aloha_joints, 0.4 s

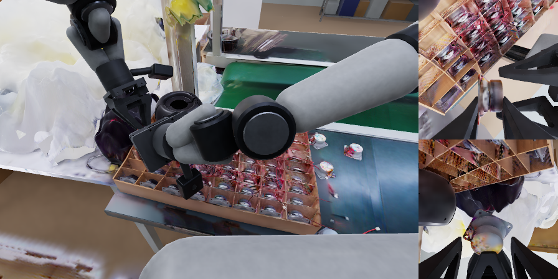R joints -91 27 -95 -132 -79 4 -52, 354 175 164, 63 54 -55, -64 76 1, 49. L joints -117 38 -117 -80 72 47 -82, 373 194 170, -42 -37 -83, -63 -55 56, 22. Torso joints 480. Base. Camera 62 60 459, 70 0 -72, -1 -100 -1
[-2.043, 0.662, -2.049, -1.389, 1.248, 0.822, -1.430, 0.25, -1.585, 0.474, -1.655, -2.311, -1.385, 0.075, -0.909, 0.55, 0.480, 0.000, 0.000, 0.000]

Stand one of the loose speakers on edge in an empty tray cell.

[-2.043, 0.662, -2.049, -1.389, 1.248, 0.822, -1.430, 0.11, -1.704, 0.695, -1.531, -2.425, -1.064, -0.104, -0.873, 0.56, 0.480, 0.000, 0.000, 0.000]
